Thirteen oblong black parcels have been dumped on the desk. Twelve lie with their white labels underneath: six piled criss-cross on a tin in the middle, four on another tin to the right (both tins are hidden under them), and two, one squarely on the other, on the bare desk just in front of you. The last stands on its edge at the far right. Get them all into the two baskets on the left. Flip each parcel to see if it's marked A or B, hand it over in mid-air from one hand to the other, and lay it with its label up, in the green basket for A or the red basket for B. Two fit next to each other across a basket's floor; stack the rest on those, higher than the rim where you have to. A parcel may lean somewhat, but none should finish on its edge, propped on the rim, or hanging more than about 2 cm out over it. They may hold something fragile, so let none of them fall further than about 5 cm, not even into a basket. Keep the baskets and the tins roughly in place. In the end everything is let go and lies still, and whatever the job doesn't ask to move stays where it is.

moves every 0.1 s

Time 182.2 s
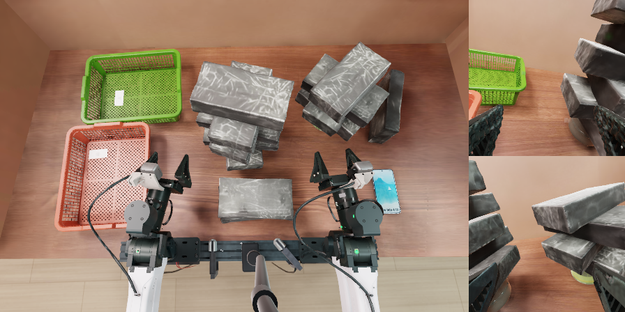C572 R556676312482502598597518518088 L451680317522505597594473480089

R494492503501496498500 L504503499497502505472
R488485507501492496500 L508507499494505509472
R482478510501487493500 L512507498493508515487
R478468510503484491500 L515500496494510519500
R476460509506482490500 L517491495497513521500
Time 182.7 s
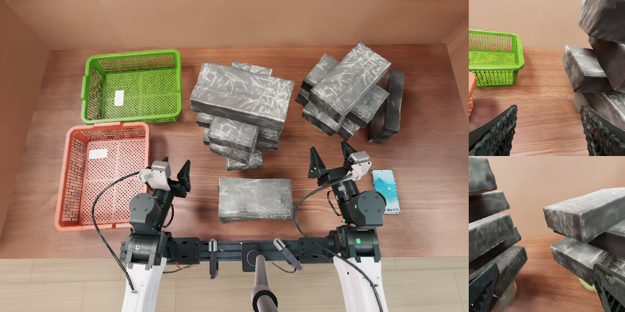C572 R552672315471505596595514528088 L454691315527524593596482477061

R475460509507481489500 L516486495499514521500
R476463508508481489500 L515487495499514521500
R476464508508480489500 L517489494498516521500
R477466507508480489500 L517488494499517520500
R478466506509480490500 L516487495500517520500
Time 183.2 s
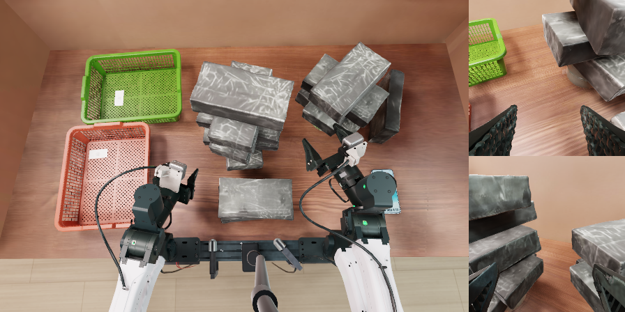C572 R544662320451505587587502549088 L460696311535544583592501461061

R480467505510480490500 L516487495501518519500
R481468504511480490500 L515487494501519518500
R482470503511480490500 L514488494501519518500
R483472502511480491500 L515487494501521517500
R485473502512480491500 L516487494501522516500
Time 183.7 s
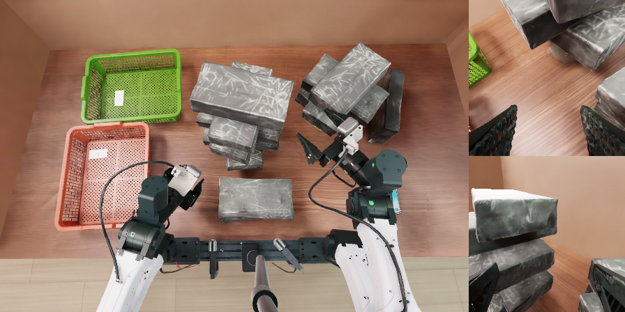C572 R538655322433505574573489567088 L465701305540561569579516441061

R486475501512480492500 L516487493501522516500
R487477500512480492500 L516486493501523515500
R488478499513480492500 L515486493502522514500
R491480498513480493500 L514486494502523513500
R492482498513480493500 L514487493502523512500
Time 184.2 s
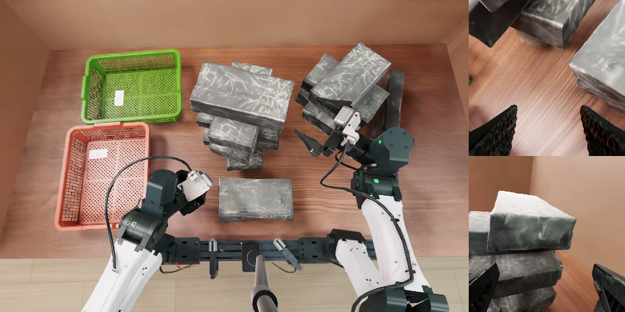C572 R534651325418505557554477581088 L469704299541575551556523421061

R494485497513481494500 L514486494501524512500
R495485496513483495500 L515486493501524511500
R497489496530488486500 L515486494502525510500
R499490496546493478500 L514486494502524509500
R500490498543496480500 L511485498503518505500
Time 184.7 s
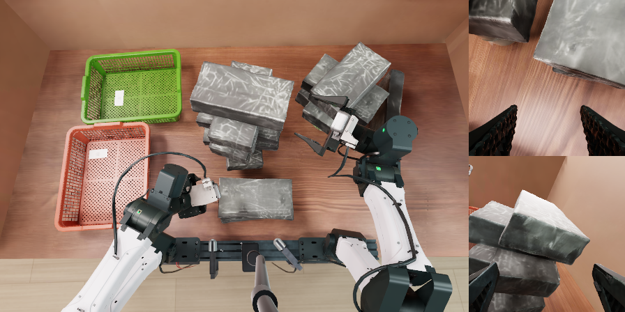C572 R533650324410504544536448578088 L471707292539586534528524407061

R501490500546498479500 L511484499503517504500
R502491501545499480500 L511484499503516503500
R502491502548499479500 L512485498502517503500
R503491502538500484500 L510485500503513501500
R503491503542500482500 L511485500503514501500
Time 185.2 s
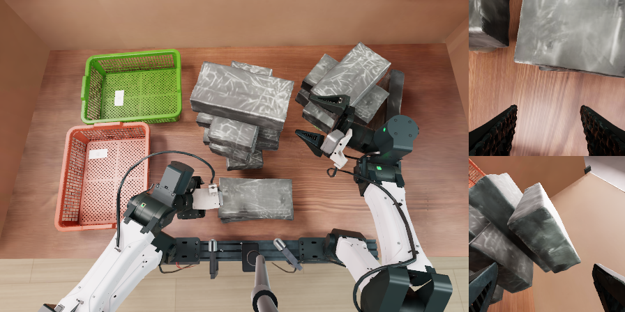C572 R533649324410503544518411542088 L472707288536590525511522403061

R503492503547500479500 L511485499502515501500
R502493503548500479500 L511486500502514501500
R502492503535500484500 L510485502503511499500
R502492503522500491500 L510485504503507498500
R502492503513500495500 L510485505504505497500
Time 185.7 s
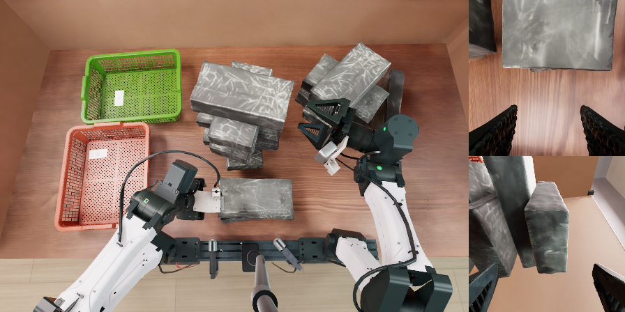C572 R534649325411503545499400504088 L473707286534592519500520402061

R502492502508500497500 L509485505504504496500
R502494502504500498500 L508485506504503496500
R502493502503500499500 L508486506503503496500
R502493502503500499500 L507488504502503497500
R502496502 L505493502502502498500
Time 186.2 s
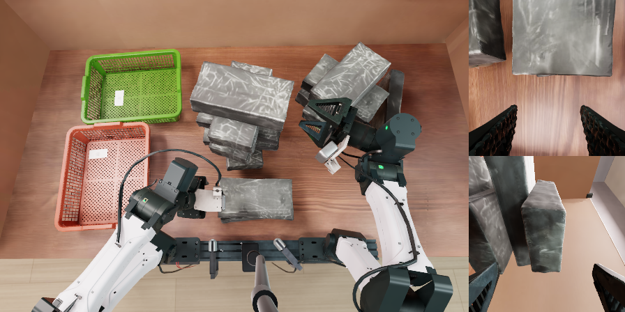C572 R534647325411502545497400499088 L475704288537590520498523403061

R501498501 L502497501
hold
hold
hold
R490501505 L501507500
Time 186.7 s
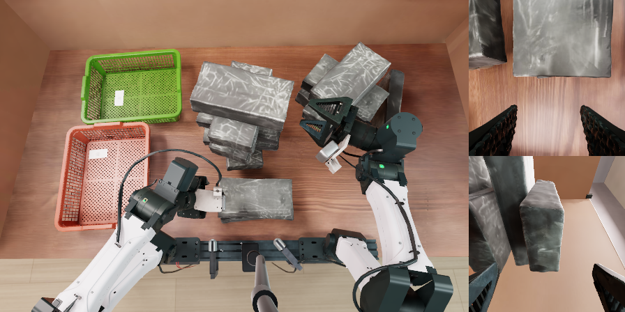C572 R534647326411502545497400498088 L475704288538590521497523403061

R480501510 L501514499
R470502514 L501525497
R466501517500501500500 L498537492496499502500
R469500518 L497541489495498503500
R473499518502504500500 L497539490495497503500
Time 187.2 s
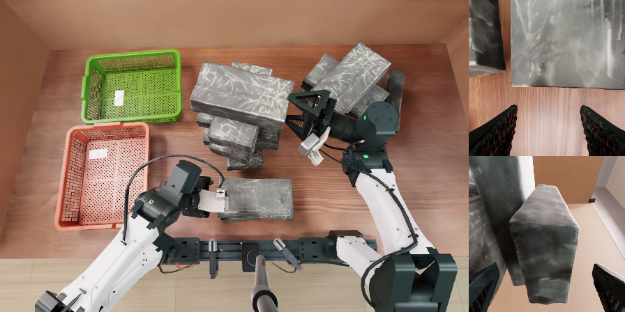C572 R523648330409503541497400500088 L478709289541588523496527404061

R476498516502504501500 L501533490495497503500
R478498514502504501500 L504527491495496504500
R483498511500504500500 L508520492496496504500
R488498508500503500500 L509516493496495504500
R493498505501503500460 L510514494496494504500
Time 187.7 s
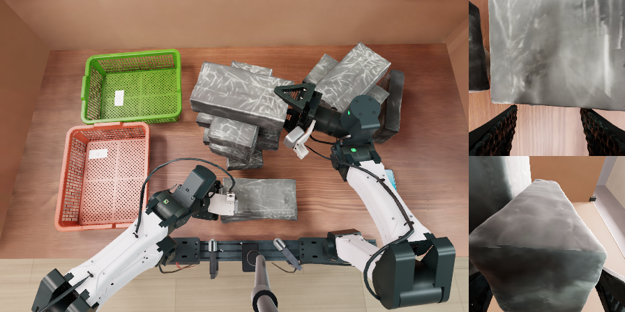C572 R516648334410503543497400499077 L484715287541589520494525403061

R495500503500502500460 L512511496497494503500
R495500502500501500460 L514506499498494502500
R495500501500501500460 L516502502499494501500
R495498501500501500460 L517498504500494501500
R495497501500501500460 L518497504501494500500
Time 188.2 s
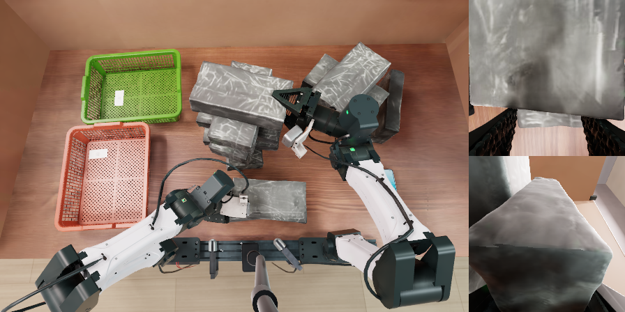C572 R516648335410503544496400499048 L492717285538591517493521403061

R497489501500501501460 L513497505501494500500
R497481500 L509498505501494500500
R492470501497499502490 L502494505501495500500
R487461502496498504490 L497489505502496500500
R480459503491495507490 L495478505502496500500
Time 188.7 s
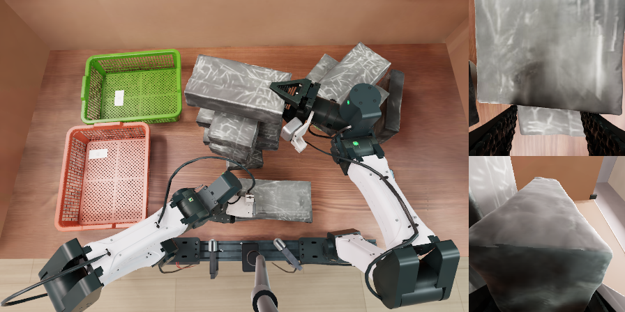C572 R513640336410504543497400503048 L494715285537591517495520402061

R475466506484494509490 L494469505502496500500
R474475507479493509490 L496460509503495497520
R475477506478493509490 L495457511504493495520
R482481502483495507490 L494467511504493496510
R483481500483495507490 L491468512503490494508
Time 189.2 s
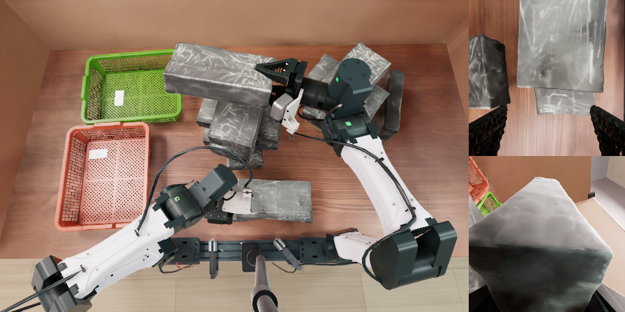C572 R504632340406504535505403525048 L493700286540589521499523403083

R483482500483494507490 L486467514503487493508
R483482500484494506490 L486467514503486491500
R484484500482494506490 L487464514503486489500
R484483498482493506490 L485464513502486489500
R485484497483493506490 L486467512502487490500
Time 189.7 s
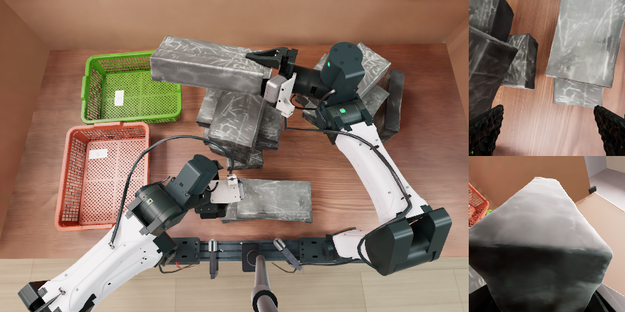C572 R499628342405505529510411545048 L488685292546583531517527405088

R485485496482492506490 L486465512502486489500
R485485496481491505490 L484465512501486489500
R486486496482492505490 L486467511501487490500
R487487495482492505490 L486465511502487489500
R488487494481491504490 L485465511502487488500
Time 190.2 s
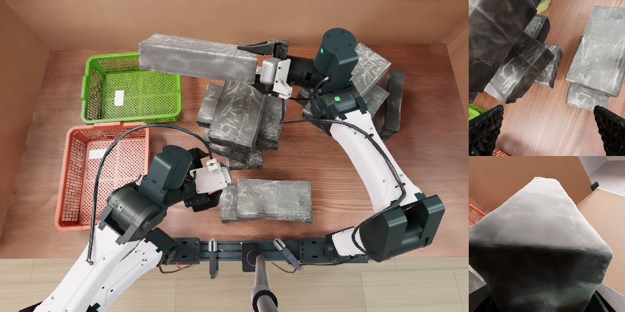C572 R495625343402505522511424564048 L483670298551575542535527410088

R489488494483491504490 L486468510502487489500
R490489493482491504490 L486467510502488488500
R490490492481491503490 L485465510502487488500
R491490492483492503490 L486468509501488489500
R492491492484492503490 L486467509502489488500
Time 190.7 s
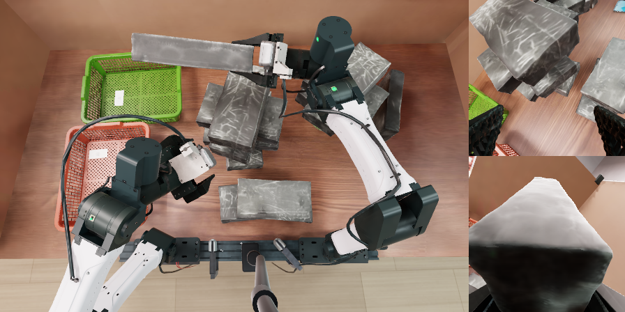C572 R492622344401505514508439579048 L478655303554564554552525418088

R493492492484492503490 L485466510502488487500
R494493493486492502490 L487470508502489488500
R495493493471494503490 L487468508502489487500
R496493492456495504490 L486466510502488486500
R497494493454497503490 L487470510502489488500
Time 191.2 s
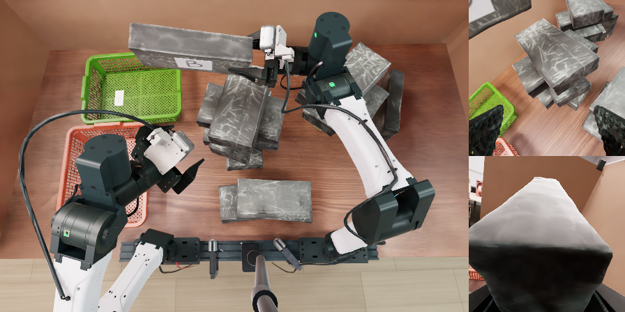C572 R491622343400504508506469595048 L472639307554552566567521429088

R497494493447497504490 L488469511502490487500
R497494494442497504490 L486467513502489486500
R497494494448497504490 L488471512502490487500
R497495494444497504490 L488470511503490486500
R497495494440498504490 L486469512503489485500
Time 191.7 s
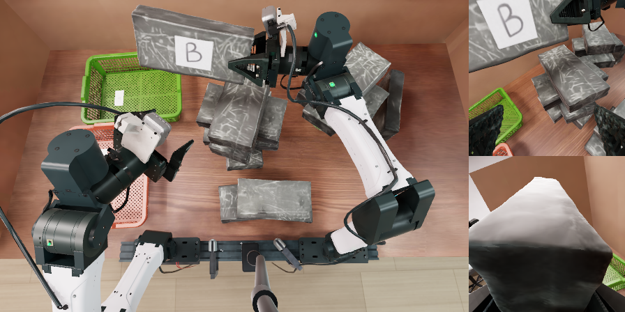C572 R491620342400502505506534594048 L467625312553538576578515439088

R497495495448498503490 L487473511502490487500
R497495495450498503490 L488477509502491488500
R497494495454498503490 L489480509502491488500
R497494495457498503490 L489480509502491489500
R497494495462498503490 L490484508501492490500
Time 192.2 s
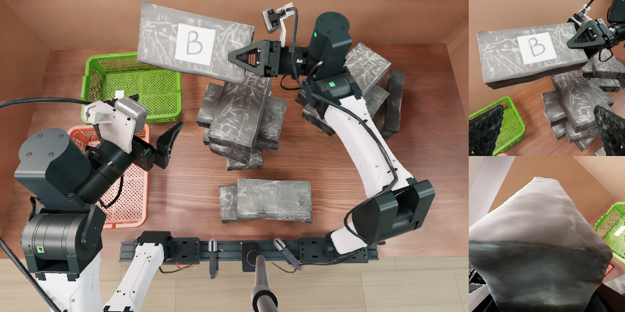C572 R491620342400501505503582557048 L463613315550526583585508447088

R497494494474498502490 L491491507499494492500
R497494494476498502490 L491493507499494493500
R497494494476498502490 L492493507500494493500
R497493494476498502490 L492492507501494494500
R497493494476498502490 L491493506501494494500
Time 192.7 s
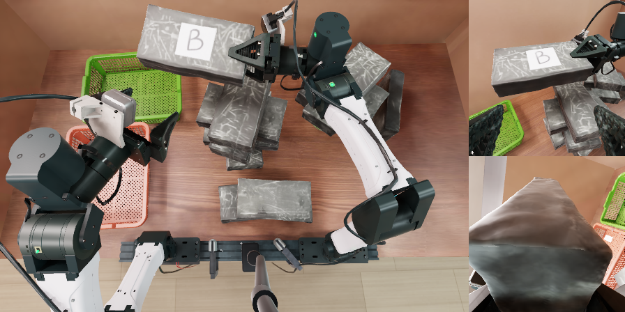C572 R491620342400500505501596527048 L462609317548521585587503450088

R497493494477498502490 L491493506501494494500
R497492494478498503490 L491493506500494494500
R497492494482498502490 L491495505500494495500
R497493494488498502490 L492496505500495496500
R497493494494498501490 L493499505499495497500
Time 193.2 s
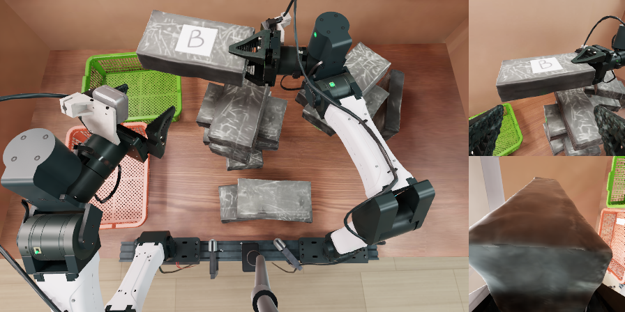C572 R491619343400499505499600503048 L461606317547517587588499453088

R497493494498498501490 L493500504499495498500
R497493494 L493500504499496499500
R497493494 L493500504499496499500
R497493494 L494501504499496499500
R497493495 L496502503499497499500
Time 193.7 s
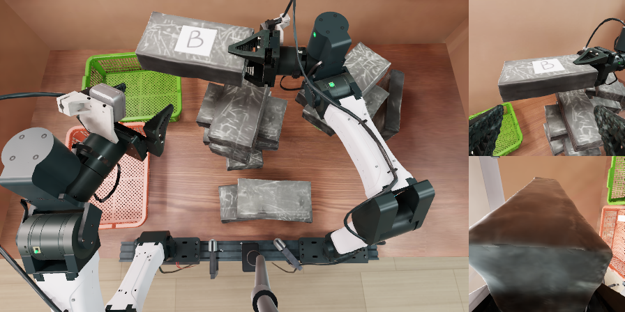C572 R491619342400499505499600501048 L460606318545517588589498455088

R498494496 L497501502
R499495497 L499501501
R500498498
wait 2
L500501501491497479500
L500501501481493458500
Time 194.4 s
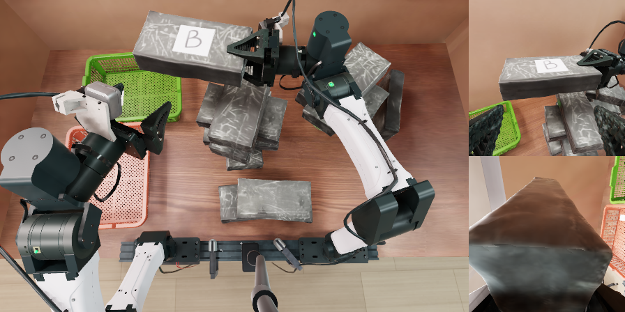C572 R490618342400498504498600502048 L459605318543516589590488458088

L500502500473489441500
L502503500469488432500
L502503500467488428500
L501503500466487426500
L507509507476489442500
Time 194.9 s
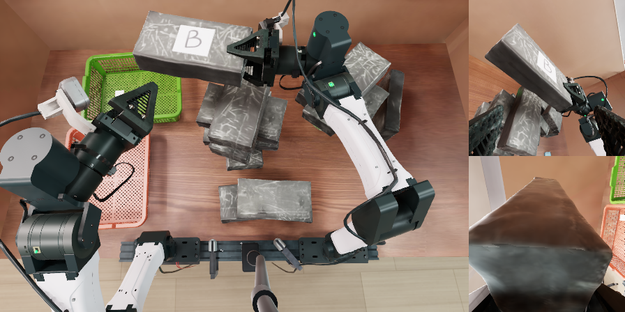C572 R490618342400498504498600502048 L459605319542514590553416488088

L514514513486489458500
L518527521491488469500
L516535527492484473500
L513538531493481475500
L511539532493480476500
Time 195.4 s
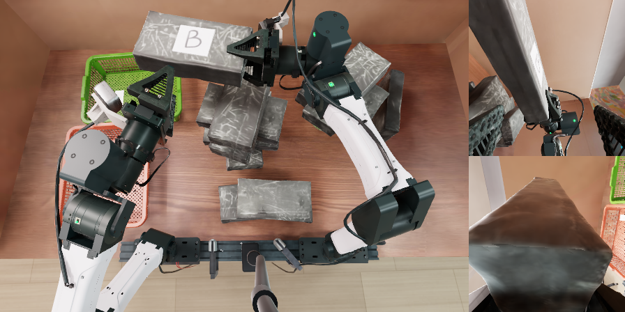C572 R490618342400498504498600502048 L469609327537500593514401494088

L503532523493483484500
L502531524493486488500
L505526526496488490500
L508522529497492494500
L507522530496495498500
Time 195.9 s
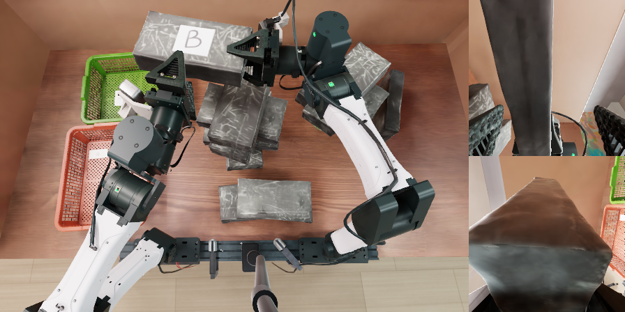C572 R490618342400498504498600502048 L472615340522498598498400498088

L507519529496498500500
L507514527497500501500
L504508521
L504501514
L503493505501502499460
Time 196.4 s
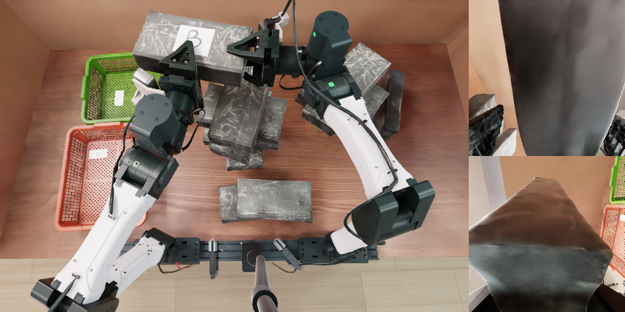C572 R490618342400498504498600502048 L474622349519503598499400503078

L503490501502502499460
L502491499502502499460
L502498500500501500460
L502499500500501501460
L502499500500501500460
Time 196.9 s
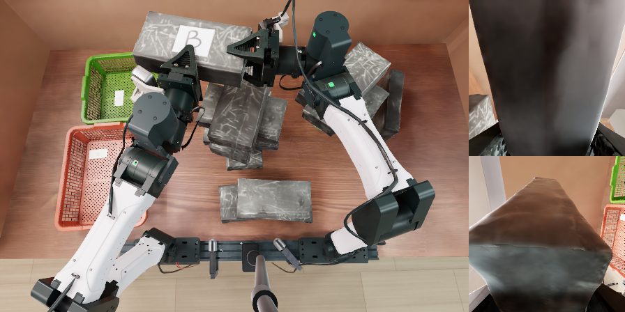C572 R490618341400498503498600502048 L474620350519501598498400501048

L502499500500501500460
R500500501500500500540 L502498500
R500500501500500500540 L502498500
R500501501500500500532 L502498500
R500503502 L500493497
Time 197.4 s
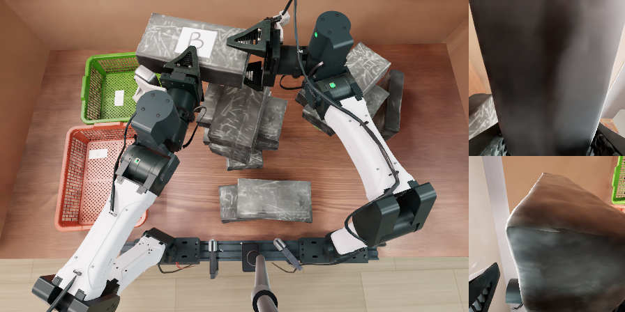C572 R490616341400497503498600504087 L475622350520504598499400504048

R500505503 L499491496
R500505503 L499491497
R499505503 L499492497
R510505503 L492494498
R522505502 L485496500
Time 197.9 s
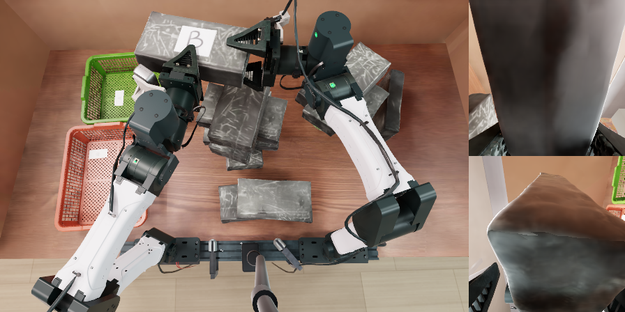C572 R491616341400497503498600504088 L474620350520502598499400503048

R531508495498501499500 L474503498500499500490
R539510488498503499500 L469512496
R533513475500505500500 L469525492497499501490
R526516467501507500500 L472541491493500502490
R520518467499507499500 L477547494491500503490
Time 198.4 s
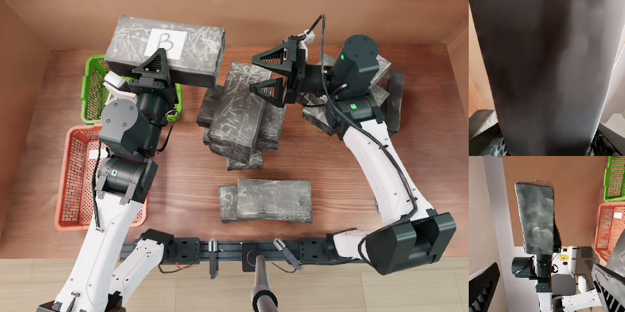C572 R503621331400498508498600503088 L459621348515500599497400500048

R518521471499510499500 L478548494491500503490
R517524475499514498500 L478548492491500502490
R516528475498516498500 L476549491492500502490
R511520487499513499500 L485540494493501502490
R509522488499515499500 L485541494492501502490
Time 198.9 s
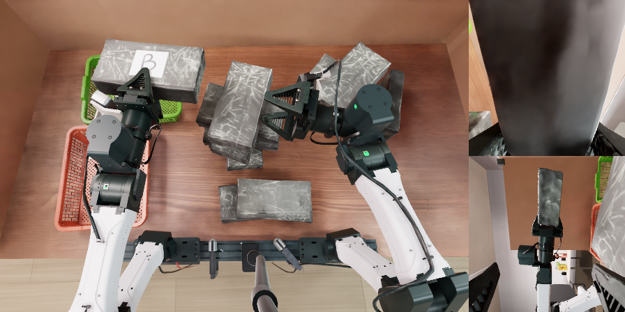C572 R508627318402499521499600504088 L448631344512505599497400505048

R508529486497517498500 L481543493492500502490
R507531480497518498500 L476546491492499503490
R505527483499518498500 L475549490491499503490
R504528488498520498500 L475549490491500502490
R504531494497520497500 L477548490492500502490
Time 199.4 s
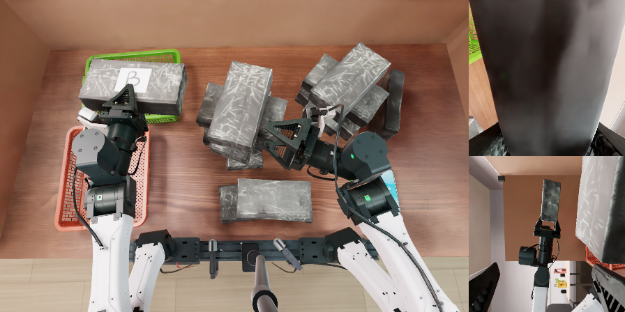C572 R509635305407500537501600504088 L435642340506510599497401511048

R503529498497520497500 L477548490492501502490
R503527502497520497500 L477548489492501501490
R503527504496520497500 L478546489492501501490
R503526506496520497500 L479547489492502501490
R503525507496520498500 L478546489493502501490
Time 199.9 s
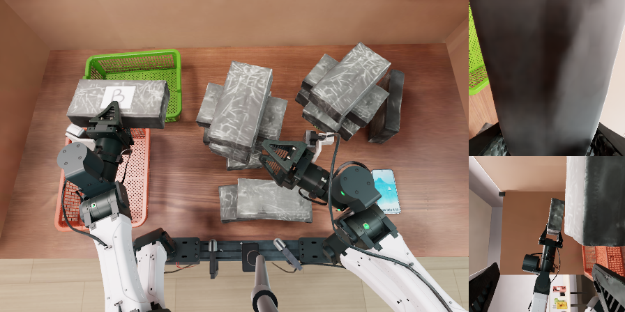C572 R507640300414500552502600504088 L422653336501516599497401516048

R503525508496519498500 L479546489493502501490
R503525509495520497500 L479549489492502500490
R503522509496520498500 L478551489491502499490
R503520509497519498500 L480550489491502499490
R504521510496521498500 L480550488492502499490
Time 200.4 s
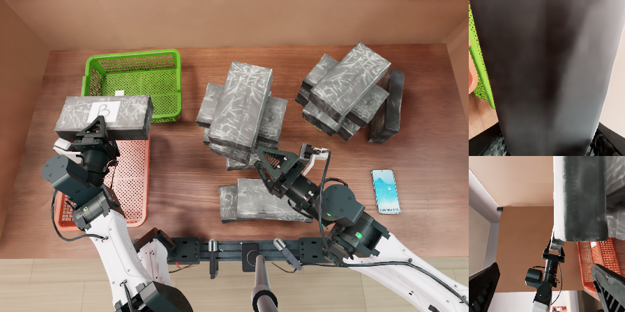C572 R505645298424502564504600502088 L409664332497521598497402521048

R503522509496521498500 L479549487492501499490
R502523510496521498500 L480549487492501498490
R503526511495522497500 L481549487493501498490
R504524511495522496500 L483546487493502498490
R505522509496520497500 L487544488493502497490
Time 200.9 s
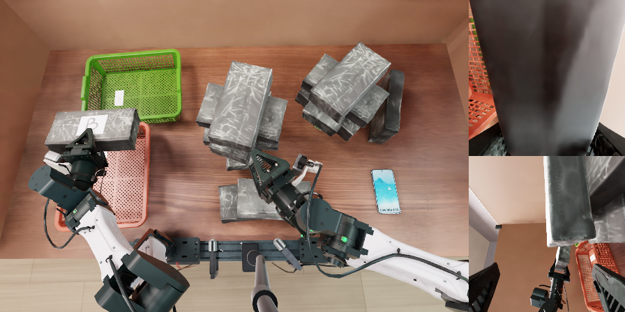C572 R502649299437504577504600498088 L396676328492527596496404527048

R506518509497518498500 L492538490494503498490
R506515508498516498500 L496534491496503498490
R505514506498513498500 L497531491496502498490
R504512505498511498500 L499530492496502497490
R504510504498510499500 L501529492496502496490
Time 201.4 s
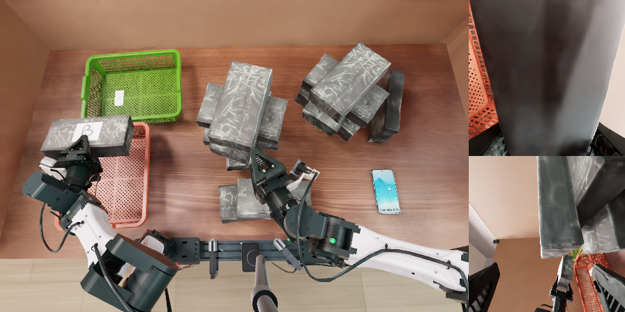C572 R503652300449506586505600496088 L391682326491529595497404529048

R503508503498509499500 L502527493496502496490
R502506503498508499500 L503526493497502497490
R502504503499507500500 L502525493497502497490
R501501502499506501500 L502525493497501497490
R500500502499505501500 L504524494497502496490
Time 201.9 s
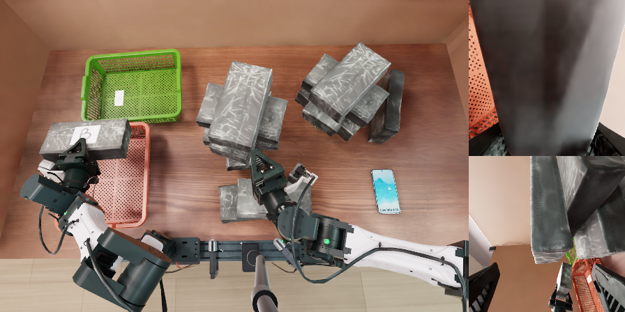C572 R503655301454508589507600495088 L388684325490530595497405530048

R500499502499504501500 L507521495497502496490
R500498502500503501500 L508520495497502496490
R500497501 L509519495497502496490
L509519495497502496490
L509519495497502496490
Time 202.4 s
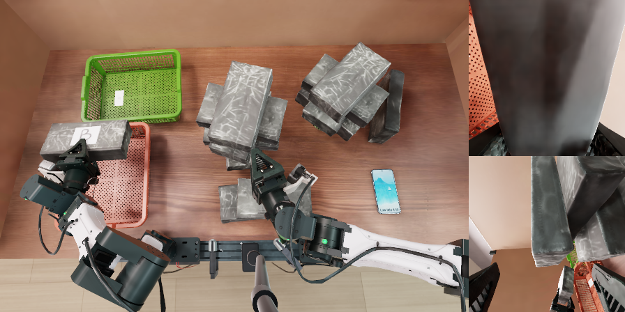C572 R503654301457508590506600494088 L388686324491531595498405531048

L508517496498501496490
L506513497498501496490
L503506498
hold
hold
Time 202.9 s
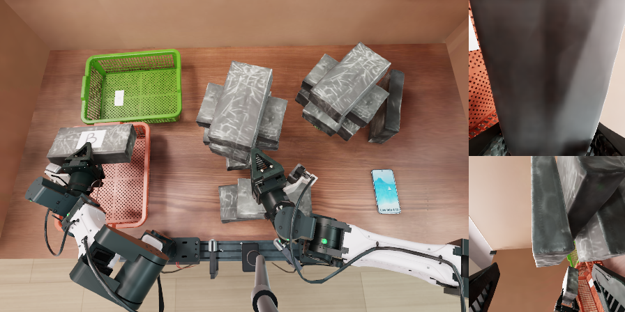C572 R503654301457507590506600494088 L390690323493533594495406533048

hold
R496501507 L500510503502501500490
R492502514 L499520506503502500490
R489504519499500499500 L500534507502501498490
R488505523 L502542506501501496490
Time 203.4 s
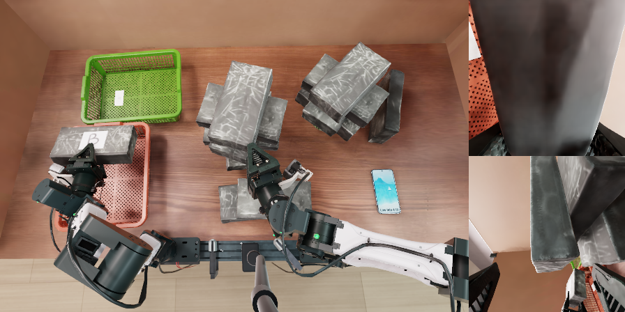C572 R501655305459508591505600494088 L388696325493529595499404529048

R490504518 L503533504500500495490
R491503516 L504534503499500495490
R492502516 L502534505
R493502514 L502531505499501496490
R493503514 L505531503498501495490
